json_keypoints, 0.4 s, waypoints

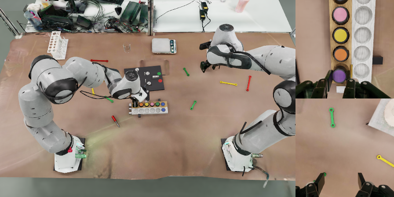R 451 -360 219, 0 0 -100, 35 -94 0, 67. L 296 116 44, 0 1 -100, -100 -5 0, 29. Camera -300 28 1286, 45 0 -89, 0 -100 0
{"right": {"points": [451.4, -359.2, 338.8, 436.2, -319.0, 218.6, 466.4, -400.5, 219.0]}, "left": {"points": [295.1, 115.7, 164.5, 271.1, 115.3, 44.4, 320.0, 117.5, 44.6]}}

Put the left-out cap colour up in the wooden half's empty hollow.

{"right": {"points": [449.1, -359.7, 339.7, 434.0, -319.3, 219.6, 464.1, -400.4, 219.7]}, "left": {"points": [293.6, 114.3, 156.2, 284.0, 114.6, 36.2, 304.0, 115.5, 36.3]}}
